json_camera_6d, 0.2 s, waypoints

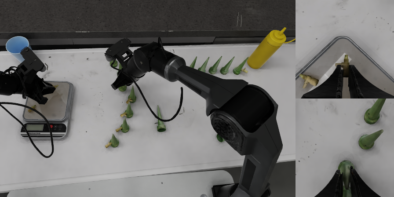R -80 -68 732, -41 15 90, 67 -62 41, 10. L -315 -33 702, 37 8 93, 69 65 -33, 7. Camera 718, 9 -44 -89
{"right": {"position": [-0.080, -0.068, 0.732], "rotation": [-0.617, -0.773, -0.149, 0.674, -0.617, 0.407], "gripper": 0.010}, "left": {"position": [-0.315, -0.033, 0.702], "rotation": [0.624, -0.759, -0.184, 0.689, 0.646, -0.329], "gripper": 0.007}}

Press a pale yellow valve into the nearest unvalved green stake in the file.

{"right": {"position": [-0.100, -0.073, 0.718], "rotation": [-0.684, -0.655, -0.322, 0.516, -0.746, 0.421], "gripper": 0.000}, "left": {"position": [-0.288, -0.040, 0.701], "rotation": [0.638, -0.749, -0.181, 0.638, 0.645, -0.420], "gripper": 0.000}}
